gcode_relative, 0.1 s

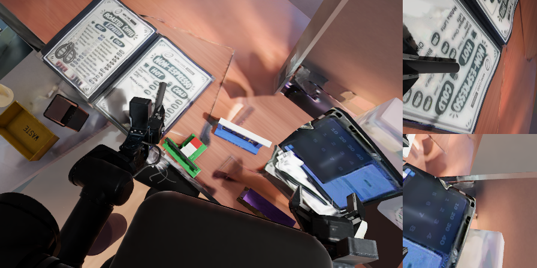R 253 -222 214, 94 17 -28, 17 -98 0, 107. L 344 230 24, 77 8 -63, 11 -99 0, 18. Camera 154 28 853, 19 6 -98, 31 -95 0

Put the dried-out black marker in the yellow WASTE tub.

T2 G91 G1 X0.0 Y0.0 Z0.0 A0.0 B0.0 C0.0 S0.0
